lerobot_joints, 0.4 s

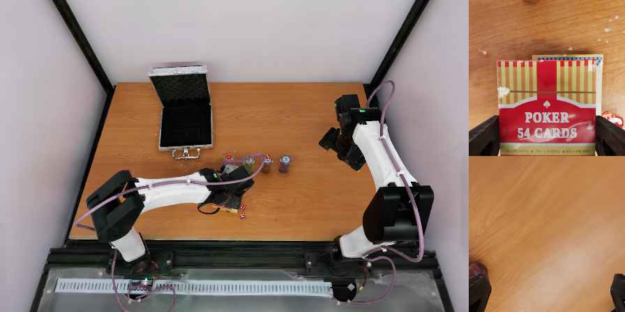R joints 2 87 76 -70 10 45, 298 -323 167, 16 -17 -97, -69 -72 1, 89. L joints -60 96 58 -39 -17 -44, 208 46 59, 36 -4 -93, -22 -97 -4, 65. Camera -172 -6 965, 51 2 -86, 1 -100 -2
{"right_j1.pos": 2.4, "right_j2.pos": 87.1, "right_j3.pos": 76.2, "right_j4.pos": -69.7, "right_j5.pos": 10.2, "right_j6.pos": 45.4, "right_grip.pos": 99, "left_j1.pos": -59.7, "left_j2.pos": 95.6, "left_j3.pos": 57.8, "left_j4.pos": -39.2, "left_j5.pos": -16.9, "left_j6.pos": -44.4, "left_grip.pos": 73}

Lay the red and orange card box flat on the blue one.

{"right_j1.pos": 2.4, "right_j2.pos": 87.1, "right_j3.pos": 76.2, "right_j4.pos": -69.7, "right_j5.pos": 10.2, "right_j6.pos": 45.4, "right_grip.pos": 100, "left_j1.pos": -59.9, "left_j2.pos": 98.3, "left_j3.pos": 58.3, "left_j4.pos": -35.4, "left_j5.pos": -16.9, "left_j6.pos": -44.7, "left_grip.pos": 61}
